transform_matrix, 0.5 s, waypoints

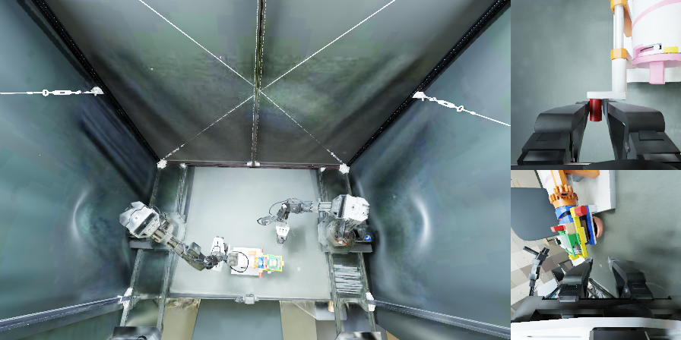R -57 -147 97, -73 12 -67, 65 -18 -74, 30. L -82 129 110, 39 -37 -85, -90 3 -43, 13. Camera -196 16 1252, 43 -2 -90, 1 -100 3
right matrix: 0.211 0.646 -0.734 -0.057 0.976 -0.183 0.120 -0.147 -0.056 -0.741 -0.669 0.097; gripper: 0.030
left matrix: -0.186 -0.902 0.390 -0.082 -0.930 0.034 -0.366 0.129 0.316 -0.431 -0.845 0.110; gripper: 0.013

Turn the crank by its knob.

right matrix: 0.211 0.647 -0.733 -0.057 0.976 -0.182 0.120 -0.147 -0.056 -0.741 -0.669 0.097
left matrix: -0.183 -0.907 0.380 -0.117 -0.925 0.028 -0.380 0.128 0.334 -0.421 -0.843 0.132; gripper: 0.000
